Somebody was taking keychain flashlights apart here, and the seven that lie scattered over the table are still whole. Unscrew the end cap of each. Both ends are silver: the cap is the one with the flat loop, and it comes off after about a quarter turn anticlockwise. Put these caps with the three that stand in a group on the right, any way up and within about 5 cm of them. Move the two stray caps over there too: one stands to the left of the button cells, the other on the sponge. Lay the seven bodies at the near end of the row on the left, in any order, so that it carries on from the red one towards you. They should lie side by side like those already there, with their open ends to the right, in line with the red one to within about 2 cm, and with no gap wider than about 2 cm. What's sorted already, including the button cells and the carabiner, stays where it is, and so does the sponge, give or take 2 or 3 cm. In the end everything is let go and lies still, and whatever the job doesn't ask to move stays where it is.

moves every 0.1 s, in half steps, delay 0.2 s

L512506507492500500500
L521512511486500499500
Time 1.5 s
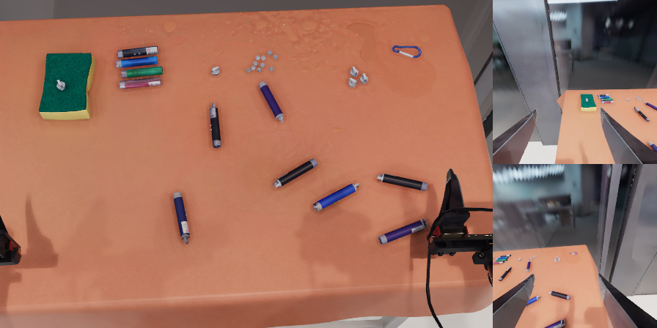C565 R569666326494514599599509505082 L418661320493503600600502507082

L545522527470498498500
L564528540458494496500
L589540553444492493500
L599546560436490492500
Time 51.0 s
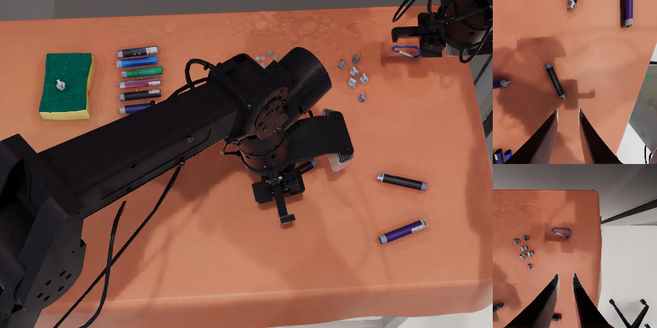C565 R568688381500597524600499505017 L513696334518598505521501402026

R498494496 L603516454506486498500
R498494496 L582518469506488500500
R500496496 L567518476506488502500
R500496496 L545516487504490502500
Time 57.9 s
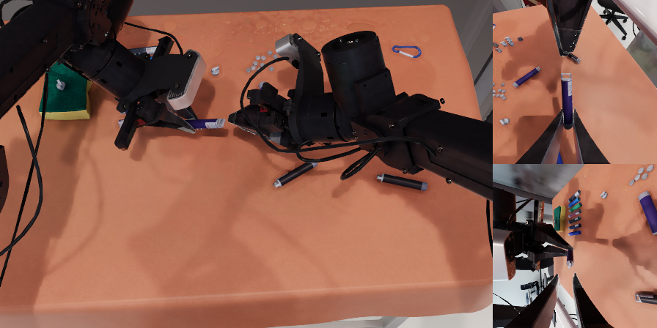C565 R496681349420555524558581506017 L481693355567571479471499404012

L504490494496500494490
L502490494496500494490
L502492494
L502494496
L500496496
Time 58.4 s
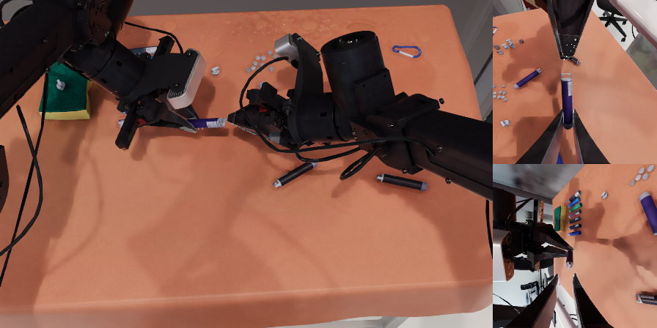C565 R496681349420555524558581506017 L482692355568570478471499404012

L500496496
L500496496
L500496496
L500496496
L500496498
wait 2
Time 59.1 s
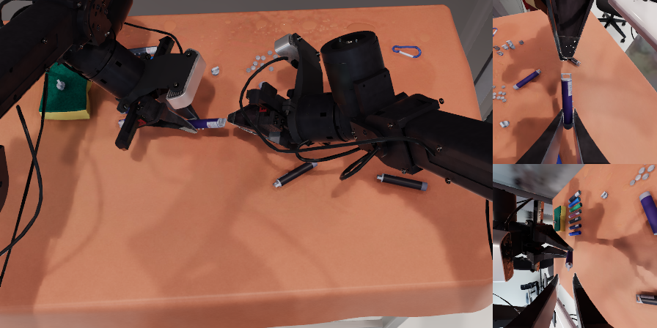C565 R496681349420555524558581506017 L482692354569569478470499404012

hold
R498502500490508503500
R494504502477514509500
R488510503471518510500
R482516503469520510500 L502498500
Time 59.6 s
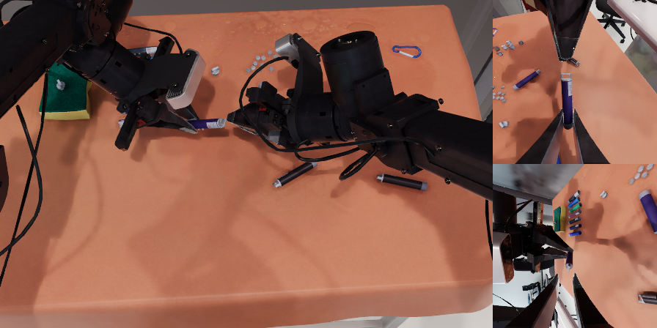C565 R496681349420555524557582502017 L482692354569569478470499404012

R480514505480512507500
R482510507492506504500
R488506505
R492502504
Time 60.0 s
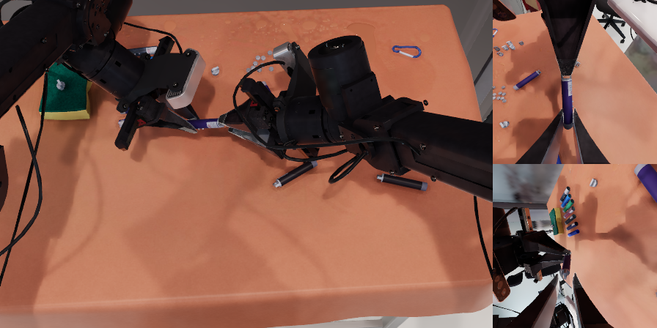C565 R493684350420555524553584484017 L482692354569569478470499404012

R498500502500500500483
R500500502500500500483 L500498500
R500502500500500500489
R502502500500500500489 L500498500
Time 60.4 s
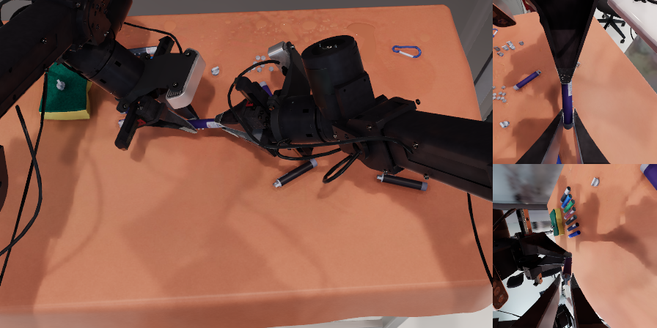C565 R491684350420555524552584484011 L482692354569569478470499404012

R502502500514492495489
R502502500529482490490
R504502500563460480490
R506504498590442471490
R506504500606432468490 L502500500
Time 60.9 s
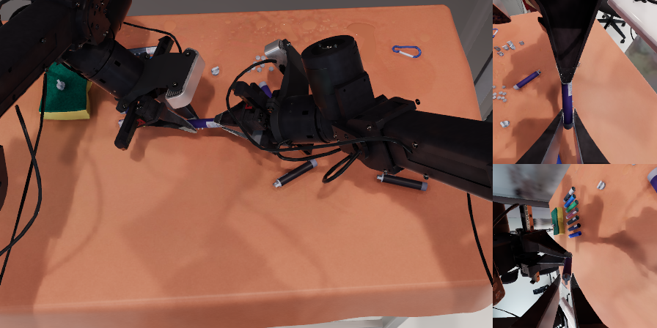C565 R491684350420554524556583498011 L482692354569569478471499404012

R508504500610428466490
R506502500610428466490
R506502498612428464490
R506500500612426464490 L500502500
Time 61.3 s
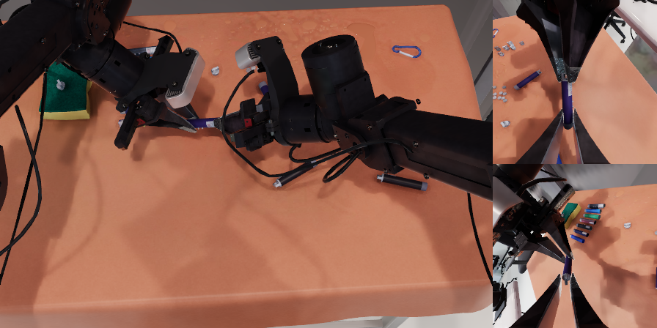C565 R491684351420554525555552566011 L482691354569569478471499404012

R506500500612426464490
R506500500602434468490
R504500500590440471490
R508496496559460481490
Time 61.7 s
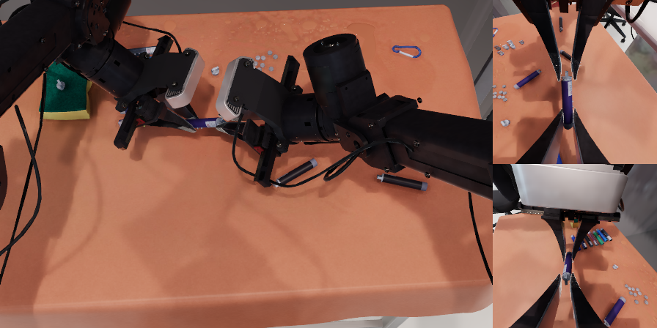C565 R492683352419554525520486597011 L481692355569569478471499404012

R512494495533478490490
R525488491510492495490
R533484490 L496504500
R544492501486508493490 L488508503500496508490
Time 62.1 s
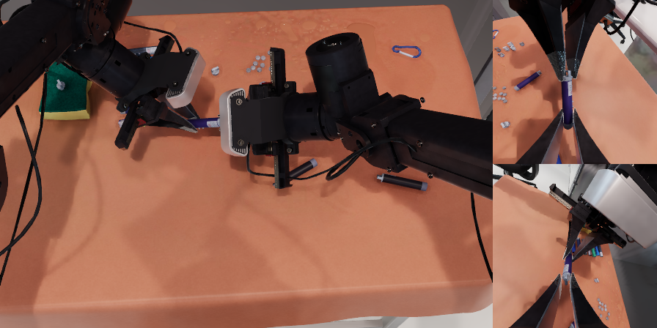C565 R493682352419553525496453588011 L482691354570568478470499404012

R551502511473514490490 L482510505499494512490
R566518532449532483490 L468514506501490522490
R581528547433548478490 L457516510500486528490
R597544556423566472490 L445522515502478536490
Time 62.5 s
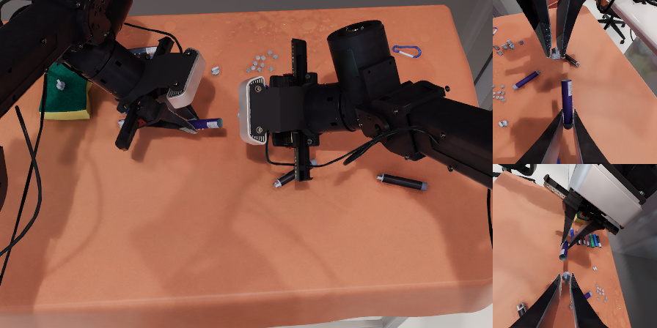C565 R500681355424559525499460592011 L481692354568570478472497404012

R603550554420574467490 L437526516504474542490
R605548556426582466490 L429528520505470546490
R607546554430586466490 L429528522507468546490
R605544552440592465490 L431526520507468544490
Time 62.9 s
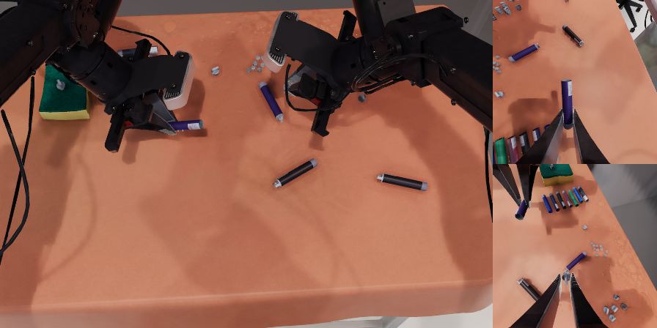C565 R517687368446581523535497594011 L472694355554583486485493401012

R605542550446594463490 L435524520508470541490
R594536541458586466490 L447518519508476533490
R584532535466578468490 L455514517509480527490
R567524522475562475490 L467510512507486518490
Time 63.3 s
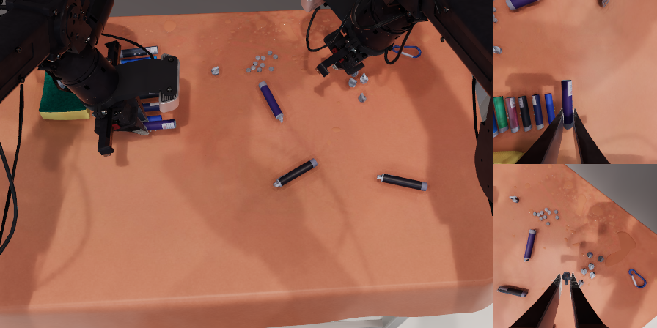C565 R536694382477596516580509560011 L462698357535594496503494400012

R555518513481550479490 L475506511505492512490
R536510502487532487490 L483504509504496508490
R522506495492520492490 L487504509504498506490
R513502491494510496490 L490504507504498506490
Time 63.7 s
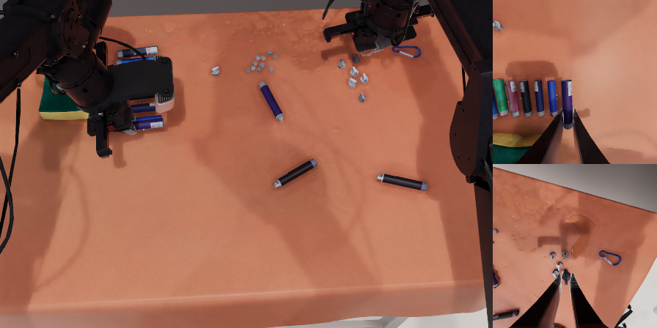C565 R546698389496599510596501527011 L458699358527596500510497401012

R508500492496504498490 L489504509504498506490
R507500490 L488504507504498506490
R507500490 L490502507504498506490
R507500490 L490502507504498506490
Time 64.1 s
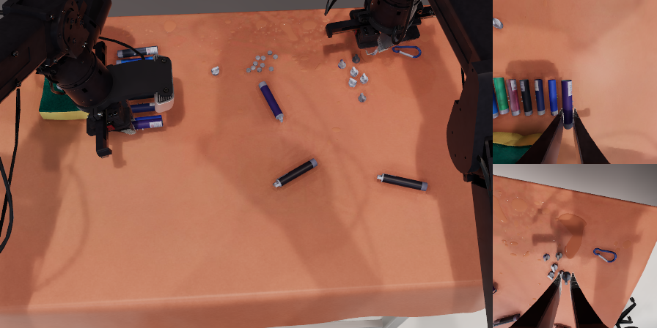C565 R548698389498600509598500521011 L458699358527596500511497401012

R507500490 L490502507504498506490
R507500490 L489502509504498506490
R507500490 L490502507504500504490
R504500492 L490502507
R502500494 L490502507
R502500494 L492502508
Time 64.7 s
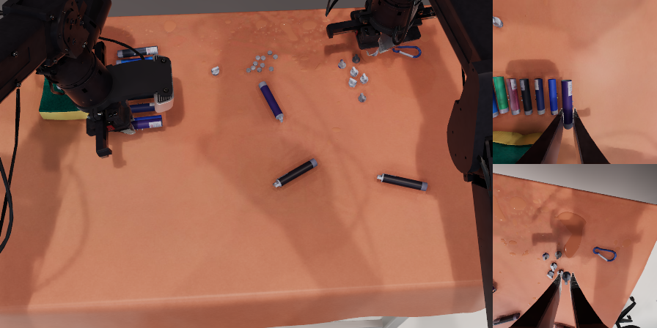C565 R548698389498600508598500521011 L457699358526596500511497401012

R502500494 L492502508
R502500494 L492502506
R502500494 L492502506
R502500494 L492502506
R502502494 L492502506
R502502494 L494502506
R502500494 L492502506
R502500494 L494502504
R502502496 L496502504
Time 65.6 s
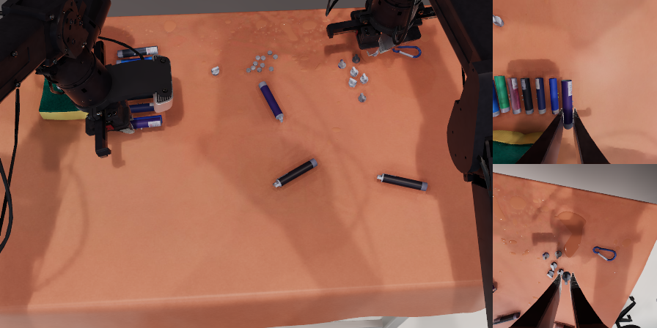C565 R548698388499600508598500521011 L457699358526597501511498401012

R502500496 L496500504
R502500496 L496500504
R502500496 L496502504
R502500496 L496500504
R502500496 L496500504
R502500496 L496500504
R502500496 L496500504
R502500496 L496500504
R502500496 L496500502
L498502502
hold
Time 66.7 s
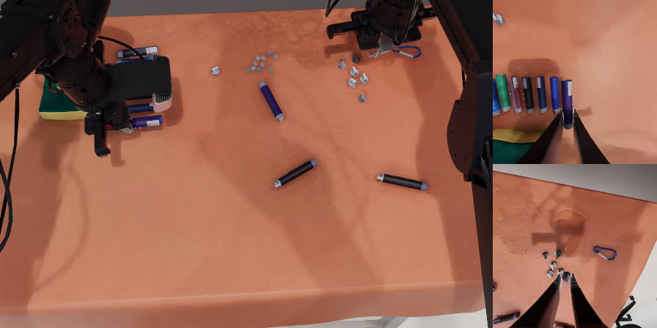C565 R548698388499600507598500521011 L457699358525597501511499401012

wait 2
R500504500 L500508500
R500510502 L500514500
R500522506 L500528500
R500534508 L498542500
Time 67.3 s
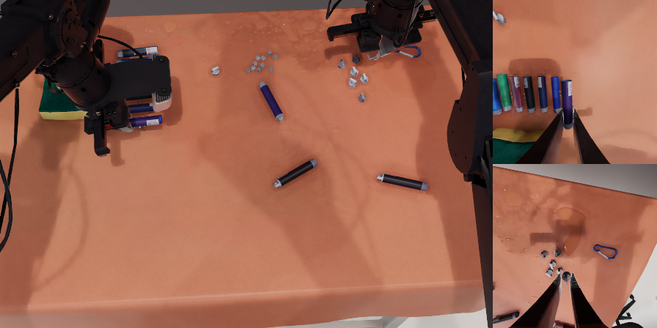C565 R549699387499600506598500521011 L456700359525597502511499401012

R500538506 L498546500
R500536506 L498542500
R500526508 L500528500
R500518506 L500522498
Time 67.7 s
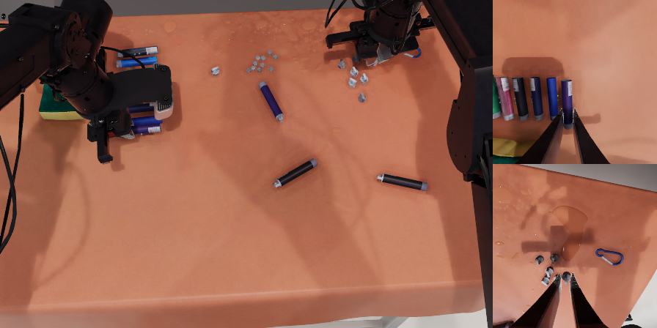C565 R549704388499600506598500521011 L456705359525597502511499401012

R500512504500500500514 L500514498498500502514
R500508504500500500506 L500510498498500502506
R498504502 L500508498
L500506498
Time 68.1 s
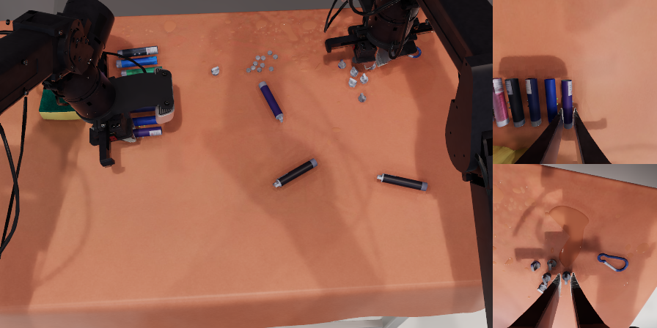C565 R549707388499600506598500521015 L456708359525597502511500401016

R500494502 L498496496
R500486500 L498486496
R500466498 L502466494498498500500
R502448496502502500500 L504450494
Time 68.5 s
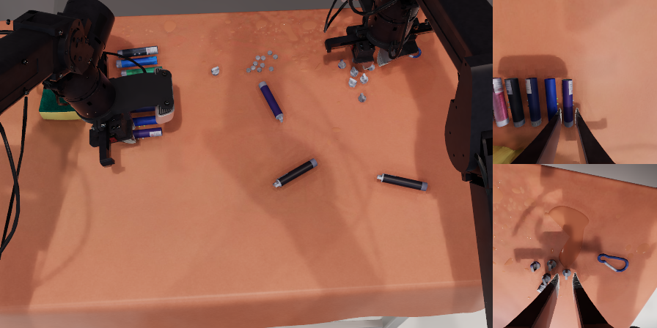C565 R549707388499600506598500521017 L456708359524597502511499401017

R529432486518506503500 L545452487498488502509
R554428475530512504500 L583464477496480506509
R555444489532512504500 L632474463494474508506
R538464504530508504500 L648478462496466508500
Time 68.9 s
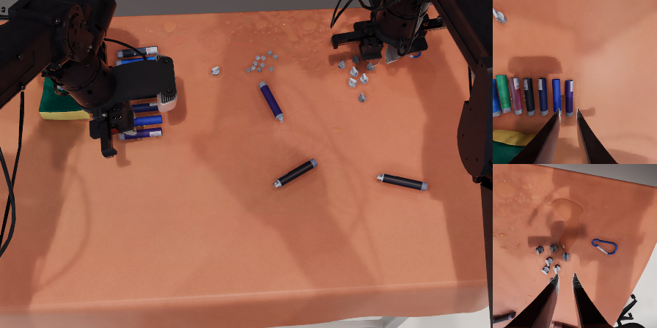C565 R552698384499600509598500518017 L460700359523597503515500401023

R512488505516502503500 L652490463496460508500
R500494506508500502500 L650502461493458510500
R495496510 L640510464495458510500
R496496506 L632514463497460510500
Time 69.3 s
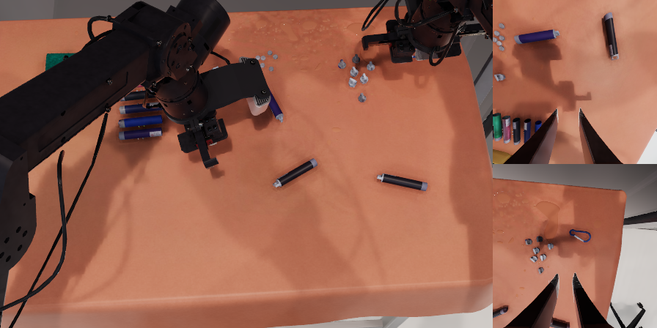C565 R559693382498598522599499513017 L489695352518598507531501405026

R494494506 L602518472497466510500
R496496506 L577522476496472508500
R496496506 L539518486498480508500
R496496506 L514514493498488506500
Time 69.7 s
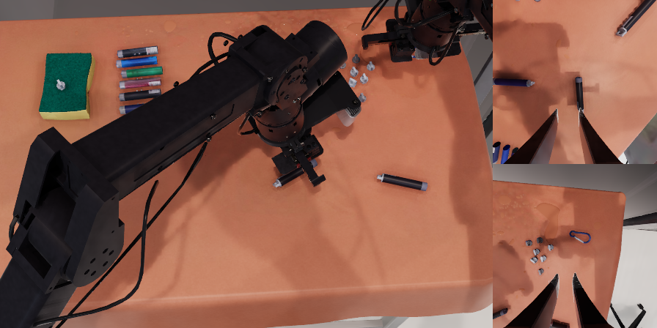C565 R559693382498597522599499513017 L515697346513599509549502413026

R496494506 L502506498500494504500
R496496506 L500504498
R496496504 L498506498
R496496504 L498506498
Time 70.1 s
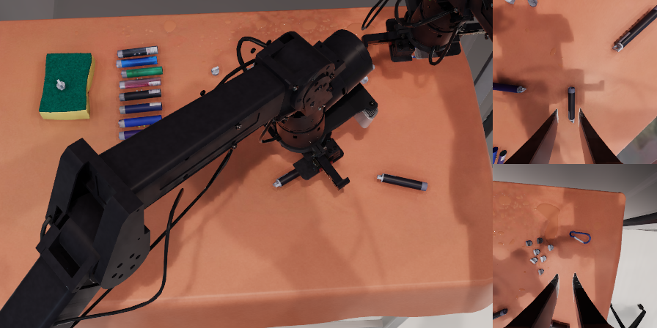C565 R559693383498597523599499513017 L518698345510599509554502416026

R496496504 L498506498
R496496504 L500506496
R496496504 L500506498
R496496504 L500504498
R496496504 L500504498
R498496502 L498506498
R498496502 L498506498
L498506498
L500504498
hold
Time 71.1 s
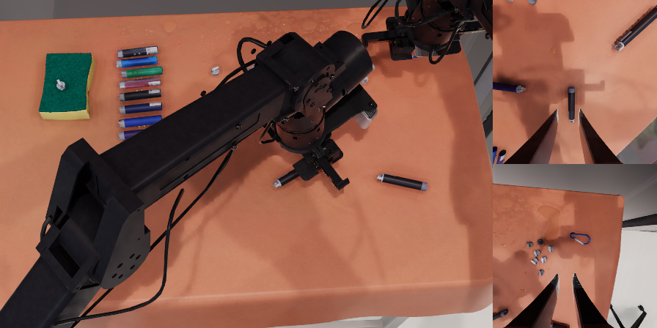C565 R559692383498597524599499513017 L518699345510599509554502416026

hold
hold
hold
hold
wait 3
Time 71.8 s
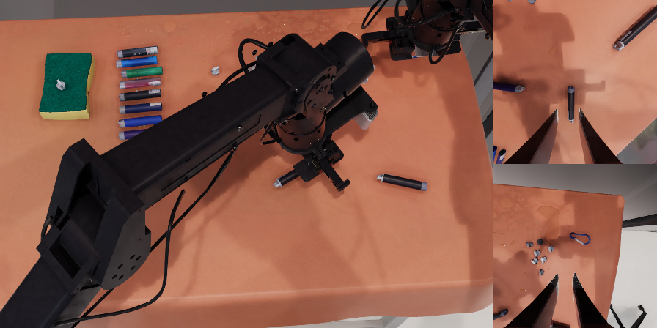C565 R559692383498597524599499513017 L518699345509599510555503416026

L502510500
L502516502
L504532502500502500500
L506544504
L508546504500504500500
L508540504
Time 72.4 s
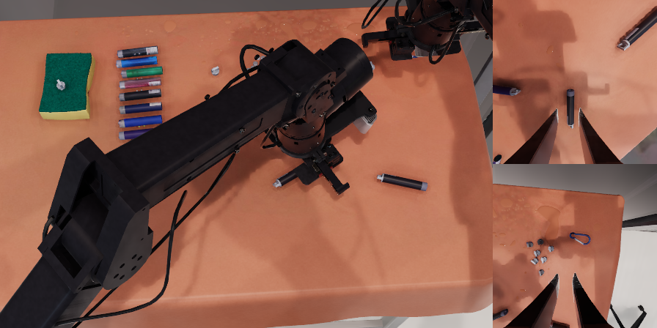C565 R559692383498597524599499513017 L518703345509599509555503416026

L506526504
L504516502
L502512502500502500474
L504512502500502500474
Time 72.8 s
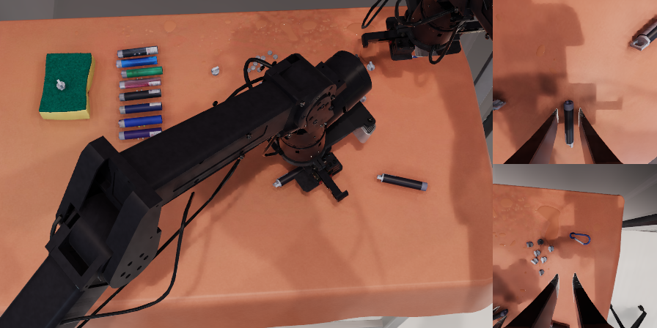C565 R559692383498597524599499513017 L519709345509599509554503416026

L498510506502502502486
L496510506502500502489
L496500506502500502489
L496490504502500502489
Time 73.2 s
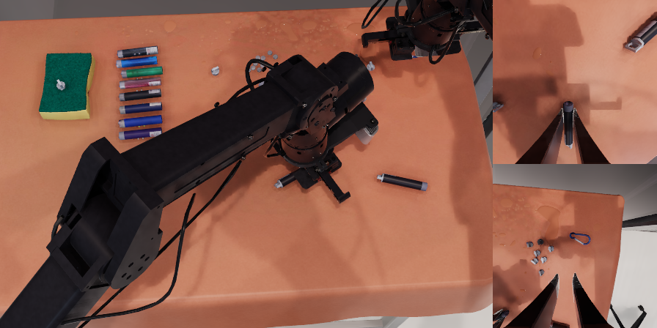C565 R559692383498597524599499513017 L520709345510599509553502415012

L490470503500494500490
L486452501496488498490
R496498498500498502500 L474450505490462491490
R492498496 L461454510487438485490
R459490474503486516500 L443466515477408481490
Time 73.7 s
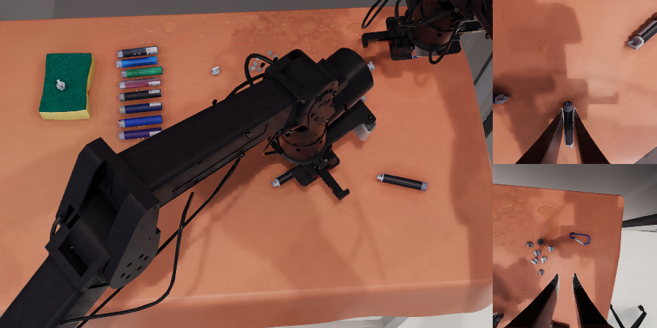C565 R559692383498597524599499513017 L518705345508599509557502418012

R427482452506476528500 L437472518471388476490
R388470433511464545500 L435470518467378476490
R366462424517458553500 L437468518463374478490
R356460418521456557500 L437468516459374482490
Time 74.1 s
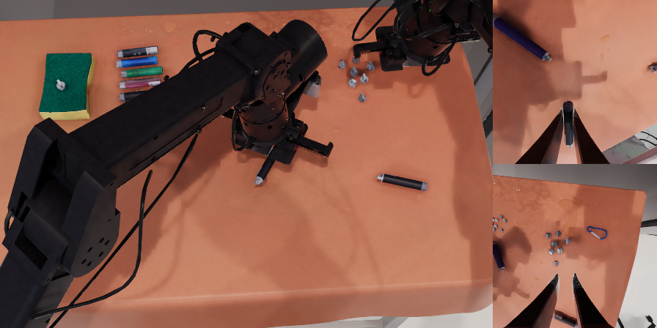C565 R550690377484596525597510521017 L507700347514599502592487463012

R356458418523456557500 L435468514457376484490
R362460424525460556500 L435470512455382487490
R368460426527464556500 L437470510453386489490
R383470443523472547500 L446474505454400491490
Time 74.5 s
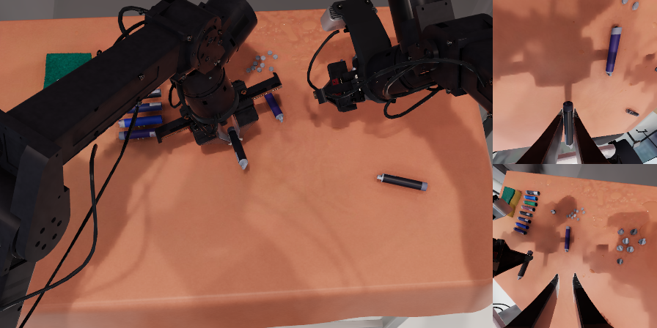C565 R524684360447580526580537548017 L495696350525597494588480542012

R396476458520478539500 L454476501458414494490
R421492481515488525500 L468480500468436496490
R438502494509494517500 L476482499474452497490
R462510504504498508500 L486484497484472497490
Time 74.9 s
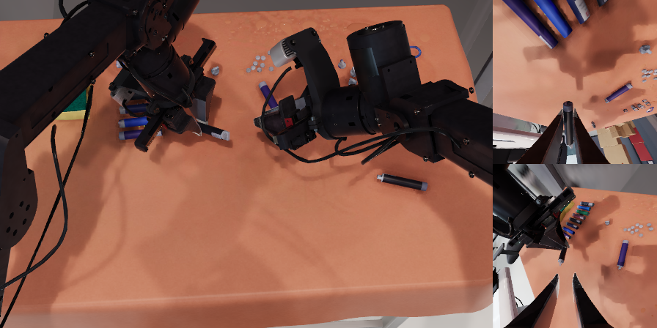C565 R503679350423560524558548565017 L485693353533594489547494588012

R480516505 L494486498490484497490
R492512504 L498488498496494498490
R498506504 L500488496
R500504504 L500490496
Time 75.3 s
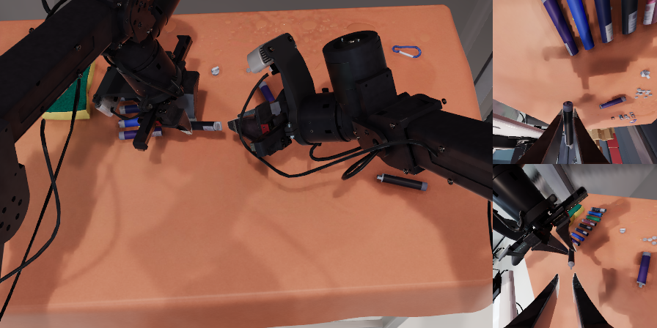C565 R497680349420555524554550568017 L483692353534593487531502595012

R500504504 L500490496
R500504504 L500490496
R498504502 L500490496
R498504502 L502492496
R500504502 L500494498
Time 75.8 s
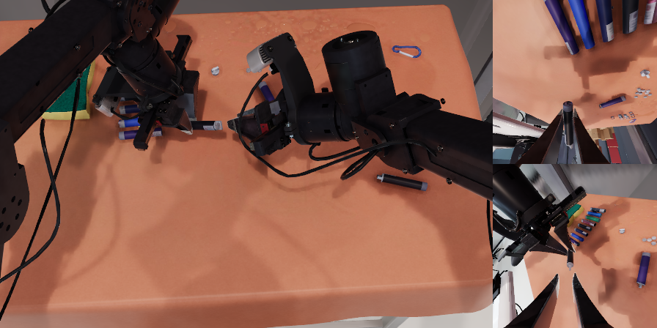C565 R496680350420555524555550568017 L483691353535593486531502595012

R500506502
R500506502
R500504502
R500504502
R500506502
R500506502
R500504502
R496508502
R494512502498502502500 L502500500
R484520503
R478526503496504502500
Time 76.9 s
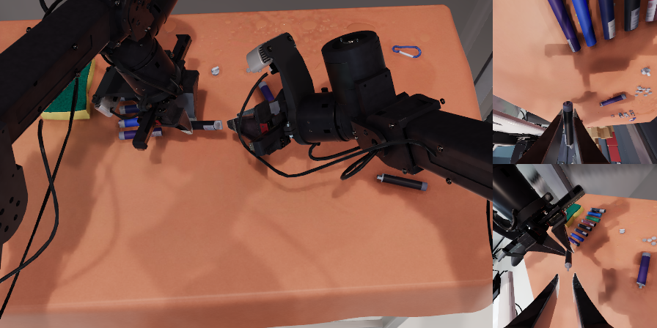C565 R496680350420555525555550567017 L483690353536592486531503595011

R476526505
R477520509
R485514509
R490508507
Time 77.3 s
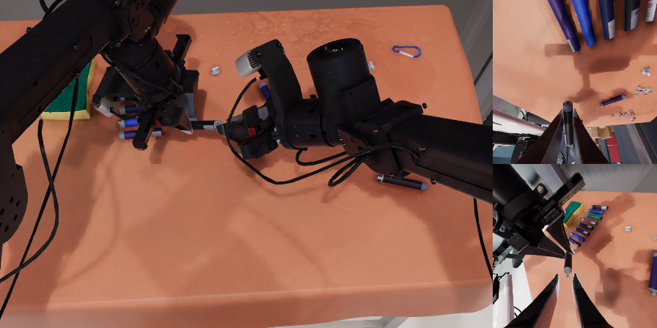C565 R492684350420554524555552566017 L483690353536592486531503595012

R496506506502500500483 L502498500
R498504504502500500483
R498504502500500500494
R498504502
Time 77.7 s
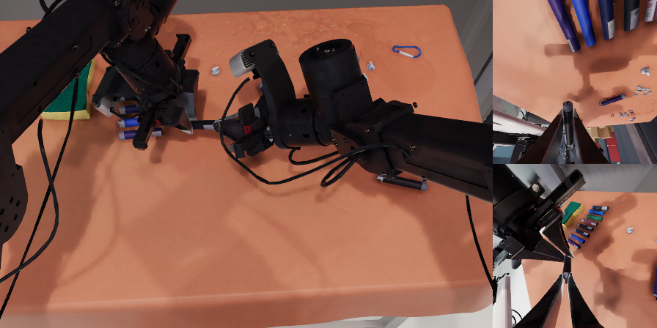C565 R491685351420554525555552565004 L483690353536592486531503595012

R500504502516490495500
R500506502531480490500
R500506502565458480498
R502506502592440471498 L500500498
